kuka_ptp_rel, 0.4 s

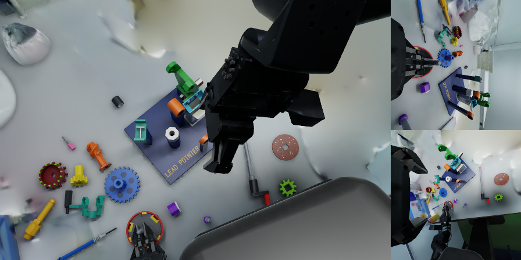R joints -90 -39 83 -121 46 -71 33, 273 -18 354, -6 38 -92, -94 30 18, 107. L joints 58 24 -19 -115 9 -10 25, 169 182 71, 86 -4 -51, -5 -100 0, 11. Camera 164 42 907, 23 -9 -97, -36 -93 0

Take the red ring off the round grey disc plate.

R: GRIP(106.3)
L: PTP_REL {A1 6.59, A2 3.09, A3 1.80, A4 -12.43, A5 0.07, A6 5.62, A7 2.35}
L: GRIP(0.0)
